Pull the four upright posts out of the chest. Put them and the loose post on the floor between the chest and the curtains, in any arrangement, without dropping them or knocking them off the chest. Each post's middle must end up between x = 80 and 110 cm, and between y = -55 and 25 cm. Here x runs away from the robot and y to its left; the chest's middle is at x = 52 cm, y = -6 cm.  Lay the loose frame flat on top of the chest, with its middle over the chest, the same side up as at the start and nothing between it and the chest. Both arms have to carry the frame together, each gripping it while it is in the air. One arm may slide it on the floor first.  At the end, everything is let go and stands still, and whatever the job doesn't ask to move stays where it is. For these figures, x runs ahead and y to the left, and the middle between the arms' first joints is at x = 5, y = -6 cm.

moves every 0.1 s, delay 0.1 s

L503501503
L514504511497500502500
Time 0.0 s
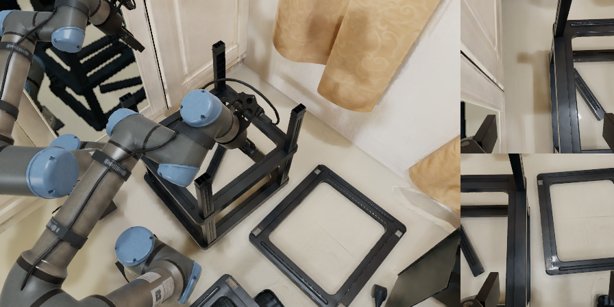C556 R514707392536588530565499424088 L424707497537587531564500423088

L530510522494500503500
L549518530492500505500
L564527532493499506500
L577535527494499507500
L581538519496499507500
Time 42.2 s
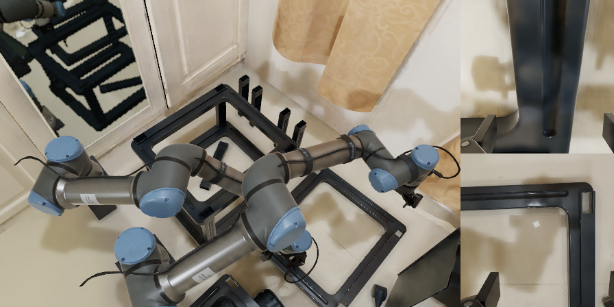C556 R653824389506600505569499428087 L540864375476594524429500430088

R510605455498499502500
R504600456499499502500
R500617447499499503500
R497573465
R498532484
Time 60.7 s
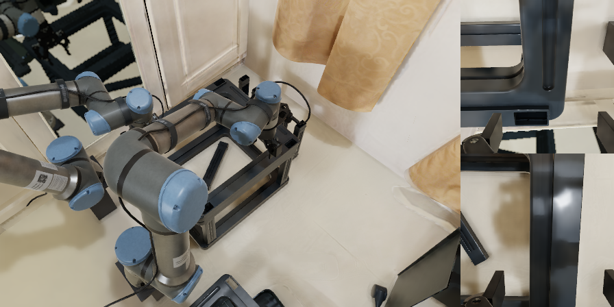C556 R525768432501600503571501430080 L414767452478594526424500435080

R453462493499486503500 L469462535
R450465493499485503500 L467466537
R449467492499485504500 L467466537
R449468492499485503500 L467467537
R449468491499485503500 L467468538
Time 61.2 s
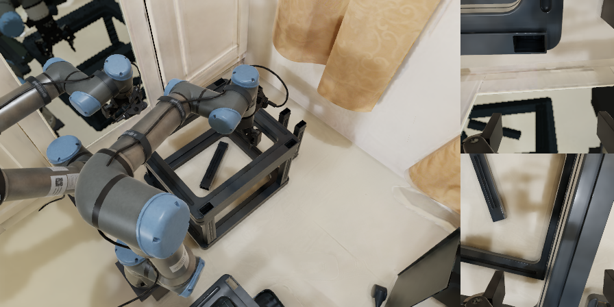C556 R504754429496600501584504446080 L401753467478594526424500435080

R450468492499485503500 L467468537
R451469492499485504500 L468469535
R460473495499488503500 L473474529
R467478495500490502500 L479479524
R483488498500495501500 L489488513
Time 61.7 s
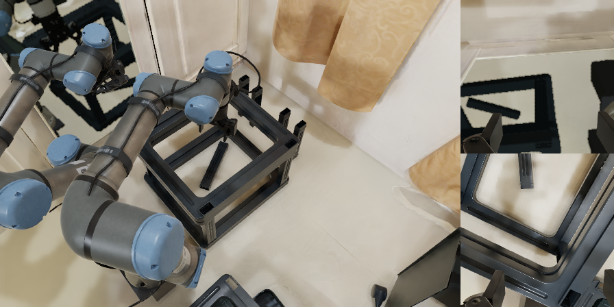C556 R483740426491600498593507465080 L388739483478594526424500435080

R492494499 L495495505
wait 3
R501503504
R503512515
R506527532
R507544547
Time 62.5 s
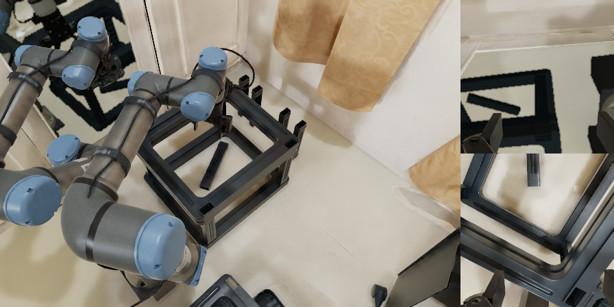C556 R483743431491600498594508466080 L387739483478594526424500435080

R508560558
R507576564
R506590567
R504603564
R501613558
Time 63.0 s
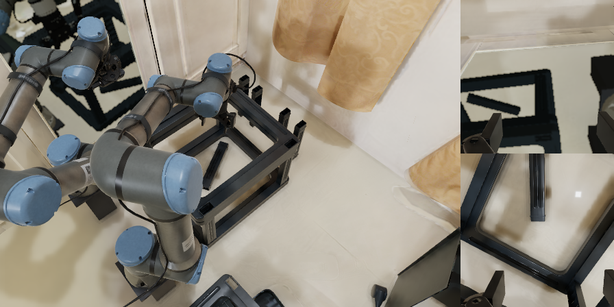C556 R487783462491600498594508466080 L387739483478594526424500435080

R498621548
R495623536
R492622524
R490616513
R489608503
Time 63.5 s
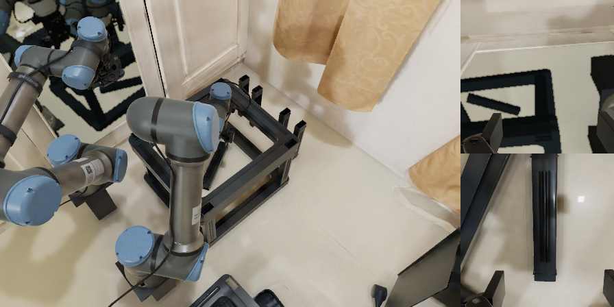C556 R484836475491600498594508466080 L387739483478594526424500435080

R490594495
R491577491
R492558491
R495536493
R497516496
